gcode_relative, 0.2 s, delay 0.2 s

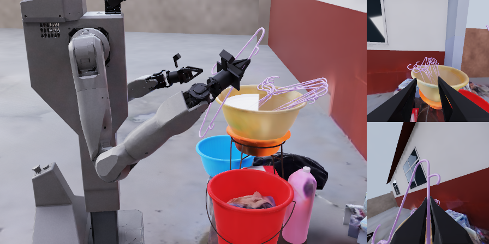R 546 -435 805, 81 39 44, 55 -75 -36, 6. L 474 95 652, 89 -37 28, -39 -92 2, 45. Camera 161 -1767 1090, 12 93 -34, 99 -13 0

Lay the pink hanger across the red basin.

T1 G91 G1 X0.7 Y-11.4 Z-25.7 A0.2 B3.3 C-1.0 S0.0
T2 G91 G1 X0.0 Y0.0 Z0.0 A0.0 B0.0 C0.0 S46.4
